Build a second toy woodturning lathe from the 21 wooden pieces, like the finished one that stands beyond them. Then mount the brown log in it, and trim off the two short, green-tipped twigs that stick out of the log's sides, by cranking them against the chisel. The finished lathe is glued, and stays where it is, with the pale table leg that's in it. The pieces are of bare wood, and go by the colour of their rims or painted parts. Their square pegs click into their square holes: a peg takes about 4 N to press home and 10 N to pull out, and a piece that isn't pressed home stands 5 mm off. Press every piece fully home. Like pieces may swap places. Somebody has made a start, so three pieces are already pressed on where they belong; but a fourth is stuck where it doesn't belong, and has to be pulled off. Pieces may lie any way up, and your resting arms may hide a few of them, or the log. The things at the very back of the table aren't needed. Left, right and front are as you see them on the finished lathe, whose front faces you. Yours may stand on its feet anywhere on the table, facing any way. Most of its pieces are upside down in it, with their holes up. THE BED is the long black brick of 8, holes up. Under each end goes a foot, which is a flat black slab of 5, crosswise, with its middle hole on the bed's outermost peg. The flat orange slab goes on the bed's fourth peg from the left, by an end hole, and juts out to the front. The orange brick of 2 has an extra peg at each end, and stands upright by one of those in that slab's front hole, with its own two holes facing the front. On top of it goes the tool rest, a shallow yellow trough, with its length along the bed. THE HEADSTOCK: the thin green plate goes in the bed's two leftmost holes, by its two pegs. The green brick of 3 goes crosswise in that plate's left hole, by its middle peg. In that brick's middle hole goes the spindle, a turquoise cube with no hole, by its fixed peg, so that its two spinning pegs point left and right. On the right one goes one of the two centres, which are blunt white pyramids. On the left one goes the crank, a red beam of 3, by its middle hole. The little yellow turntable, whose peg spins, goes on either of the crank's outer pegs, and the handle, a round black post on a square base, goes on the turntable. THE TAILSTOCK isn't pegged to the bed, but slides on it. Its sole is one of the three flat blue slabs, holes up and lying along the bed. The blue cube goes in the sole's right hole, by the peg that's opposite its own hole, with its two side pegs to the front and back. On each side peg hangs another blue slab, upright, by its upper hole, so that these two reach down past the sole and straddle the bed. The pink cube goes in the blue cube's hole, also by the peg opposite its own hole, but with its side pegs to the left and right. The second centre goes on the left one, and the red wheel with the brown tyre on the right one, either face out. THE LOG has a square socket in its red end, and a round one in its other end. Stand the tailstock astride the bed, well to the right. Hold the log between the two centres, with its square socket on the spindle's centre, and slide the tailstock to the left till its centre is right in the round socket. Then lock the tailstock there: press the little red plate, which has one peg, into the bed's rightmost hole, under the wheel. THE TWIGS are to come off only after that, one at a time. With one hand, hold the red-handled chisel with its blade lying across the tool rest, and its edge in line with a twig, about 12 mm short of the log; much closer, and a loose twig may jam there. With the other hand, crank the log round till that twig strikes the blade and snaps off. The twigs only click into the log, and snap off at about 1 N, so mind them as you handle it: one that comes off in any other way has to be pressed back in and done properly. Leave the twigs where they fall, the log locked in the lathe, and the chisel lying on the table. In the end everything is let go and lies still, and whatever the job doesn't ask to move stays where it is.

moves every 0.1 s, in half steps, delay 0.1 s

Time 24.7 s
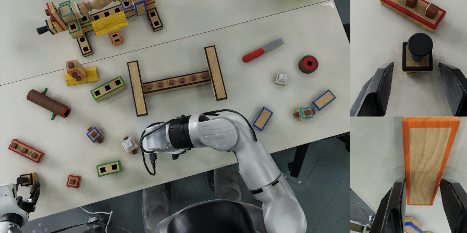C580 R510710271525597503487500599031e526638270 L402705243489572569599501515049e447659189

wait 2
R502492500 L500498500
R502482500 L500492500
R502456507500492500490 L500486500
R502432511500486500490 L500478500
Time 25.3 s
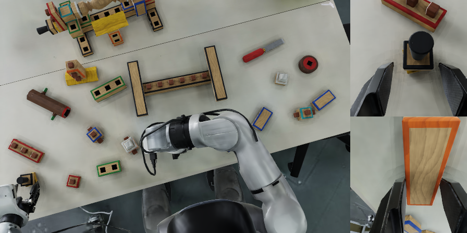C580 R510709271525597504486500599031e526636270 L402704242489572568599501515049e447659189

R499432522500472500490 L500474502
R499444529500462500490 L500472502
R497458536500454500490 L500468502
R499464539502452500490 L501466502
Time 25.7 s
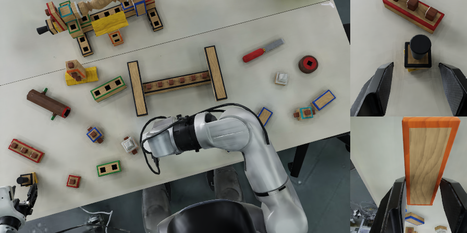C580 R510697276524597508466501594031e529626270 L402700241489572568599501515049e447657187

R498470541502452499490 L501474504
R498472541502452500490 L501484506
R498476541502452500490 L499492506
R500478543502454500490 L499494504
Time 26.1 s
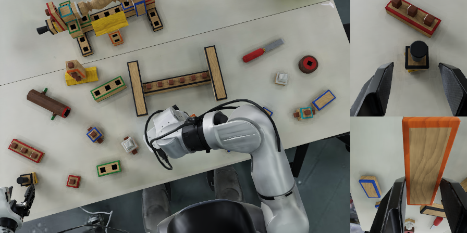C580 R510693282521597514444500583031e532621269 L402698241489572569599501515049e447655187

R498480541502454499490 L499494504
R498480543502454499490
R496482542502452499490
R498482543502452500490
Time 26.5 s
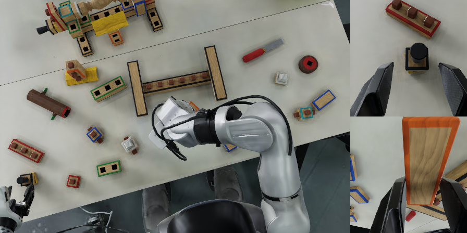C580 R510690289516597518421501561031e537618270 L402697242489572569599501515049e446655187

R496482544504454501490
R496484544504454501490
R496488544504454501490
R498490545504454501490
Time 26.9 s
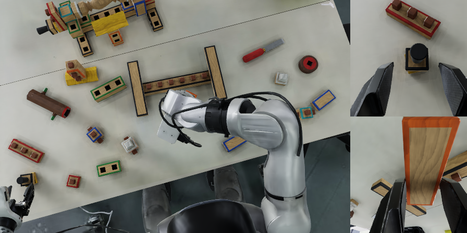C580 R509688295510597522408500540031e540618271 L402697242489572569599501515049e446655187

R498492545504454499490e525518514
R496494544504454499490e521522515
R494494544504454501490
R490494543503454503490
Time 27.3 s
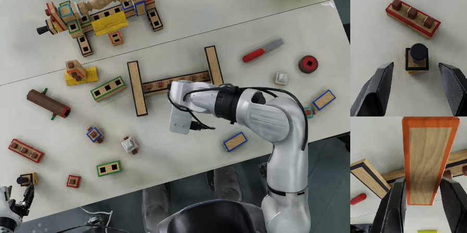C580 R509689302504597524400502509031e544622274 L402697242489572569599501515049e446655187

R492502543503454503490
R492506543503456503490
R495502530503470503490
R497506520504484501490
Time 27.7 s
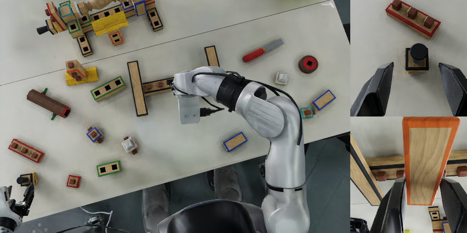C580 R508692308497597524401500486031e544626275 L402697242489572569599501515049e446655187

R497510514503494503490
R499514514504496501490
R497510512
R498508510503498503490
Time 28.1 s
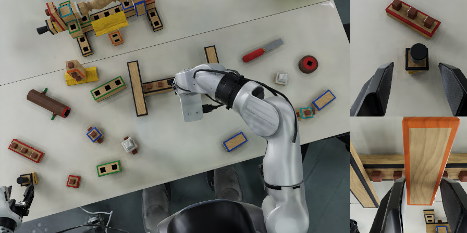C580 R508695309496597524402501479031e543628276 L402697242489572569599501515049e446655187

R497508512503498503490
R497508512
R499506512
R498500510
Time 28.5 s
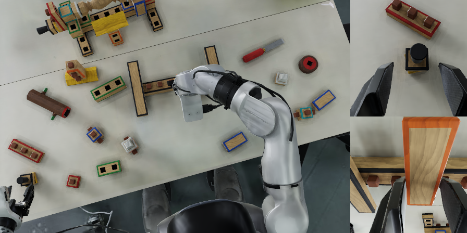C580 R508698309495597523403500478031e542630276 L402697242489572569599501515049e446655187

R498496510
R498492510
R498492508
R498492508
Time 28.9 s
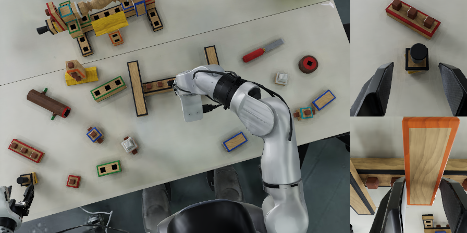C580 R508698310495597524403500478031e542631276 L402697242489572569599501515049e446655187

R498492508
R498492508
R499494506
R497494503
R498496501
hold
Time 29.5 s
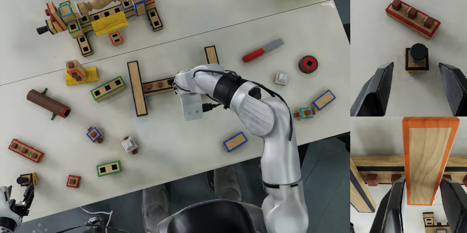C580 R508698310494597525402500478031e542630276 L402697242489572569599501515049e446655187

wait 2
R499504498500498500490
R499506496
R499508496
R501510496
R502510499
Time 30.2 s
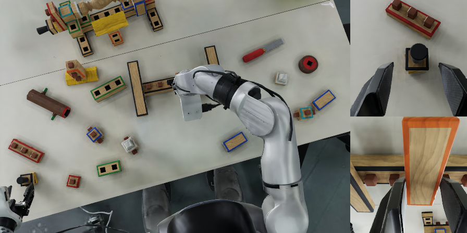C580 R508698310493597525402499478031e542630276 L402697242489572569599501515049e446655187

R503512497
R503512497
R501512496
R501512496
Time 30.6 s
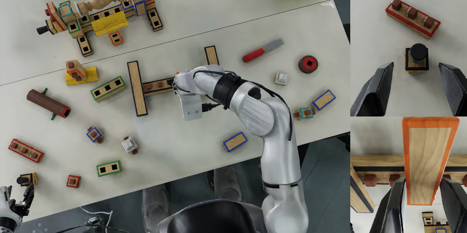C580 R508699311493596525402499478031e542631276 L402697242489572569599501515049e446655187

R501510496
R502506499
R503506497
R503506497
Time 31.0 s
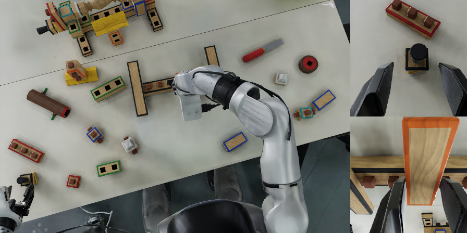C580 R508699310494597525403499478031e542631276 L402697242489572569599501515049e446655187

R503506497
R501504496
hold
hold
hold
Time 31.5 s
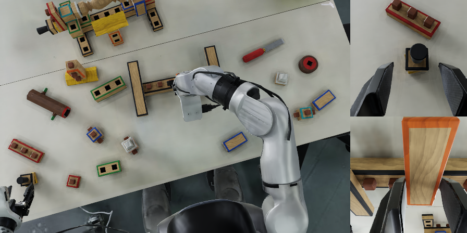C580 R508700310494597525403500478031e542632277 L402697242489572569599501515049e446655187

R500506498
R503510497498500500490
R501512496
R501512496497500497490
R501512496
R503514495
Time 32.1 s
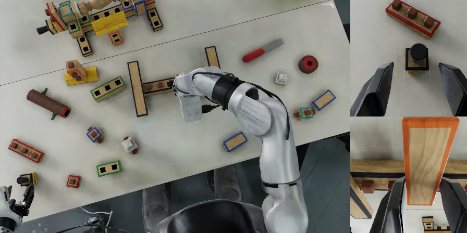C580 R508701310495597524403501477031e542632277 L402697242489572569599501515049e446655187

R503516495
R504518493496498499490
R504514493
R503512495
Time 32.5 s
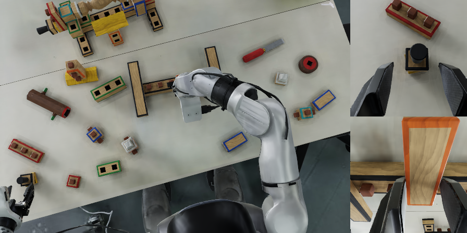C580 R508702310495597524403500477031e541633277 L402697242489572569599501515049e446655187

R504512493
R503512495
R504512493
R504512493
R504512493
R504512493
R504512493495502497490
R504512493493502494490
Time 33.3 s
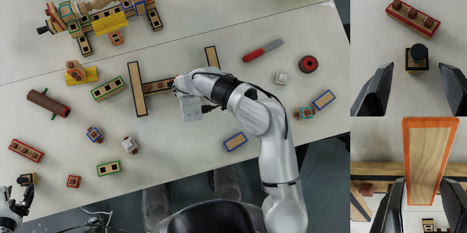C580 R508702310495597524403500477031e541633277 L402697242489572569599501515049e446655187

R504512493493502496490
R502512492494502499490
R501506494
R501502496
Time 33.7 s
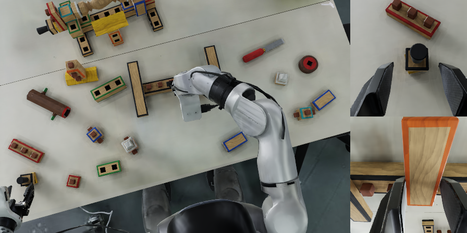C580 R508702310496597523403501477031e540634277 L402697242489572569599501515049e446655187

R500498498498502500490
R500492500
R500492500
R500494500
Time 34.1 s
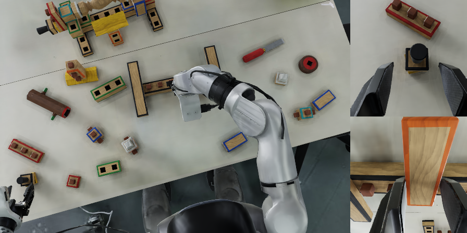C580 R508702310496597523403502478031e540634277 L402697242489572569599501515049e446655187

R500494502
R500494502
R500494502
R498494501
R500494502
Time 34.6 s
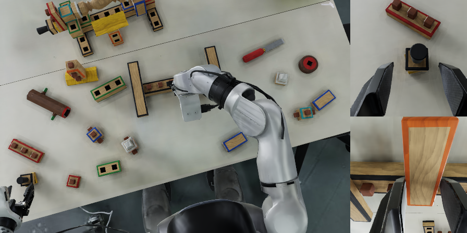C580 R508702310497597522403502478031e540634277 L402697242489572569599501515049e446655187

R500494502
R498496501
hold
hold
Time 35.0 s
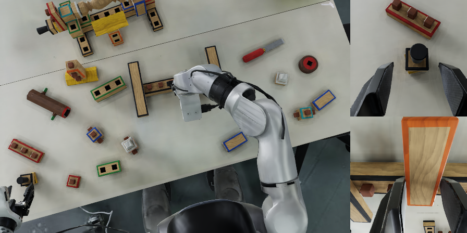C580 R508702310497598522402502478031e540633276 L402697242489572569599501515049e446655187

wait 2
R500502502
R500504500
R502492500 L503488503502500499500
R502482499 L506476508503502497500
R497456495495500505490 L516458518508504492500
R490438489489500510490 L523448526513506487500
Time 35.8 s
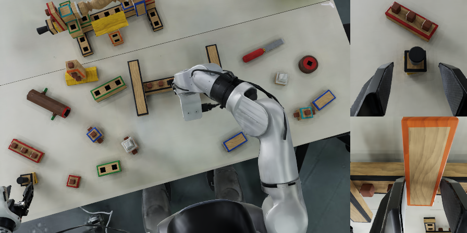C580 R508698310496597522402501478031e541632276 L403694243491571570599499514049e446654187

R481434485483500519490 L533440535519508482500
R476442482479500528490 L538434540522510478500
R470448478475500535490 L543434543522512477500
R466448478475500537490 L546436542522514477500
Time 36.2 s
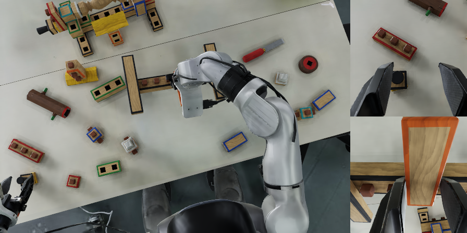C580 R505687308484598512403486480031e543629276 L409683250503563578599486507049e445651187

R462452477474500539490 L546442542522514477500
R463458475472500541490 L546444542524516477500
R465460475472502541490 L546448542524518477500
R462458477472502541490 L546450538522518477500
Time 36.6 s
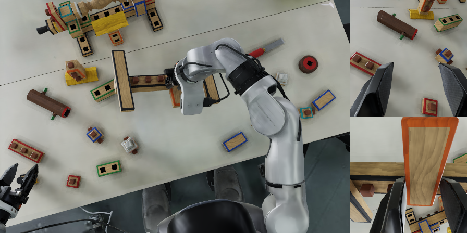C580 R500681305465594500408466484031e545630277 L416674256516552584597475497049e444650189

R462460477472500541490e504534507 L545456535522518477500
R462460477471500542490 L545458535520520476500
R460458476473500543490 L547460536520520478500
R460456476475500543490 L547462534520520478500
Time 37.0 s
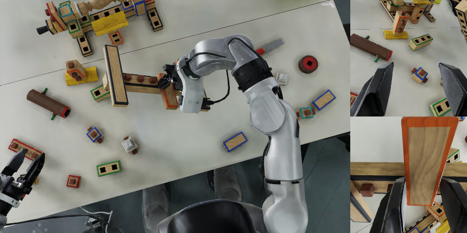C580 R494675301444581485418442495031e546636278 L425665264534535587591463479049e442651193

R460460476473500543490 L550464531520522478500
R461460474471498542490 L552464531519524480500
R460456476473500545490 L550468531519524482500
R462454479472500547490 L550470531519524482500
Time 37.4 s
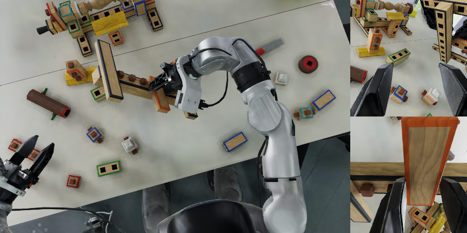C580 R488670297427564474433426505031e545641278 L434658270549520585582457462049e441652197

R464458477473500545490 L552472531521526482500
R462458477473500545490 L553474529521526482500
R466456479473502545490 L555480530518526484500
R463456475470500546490 L557484528518526484500
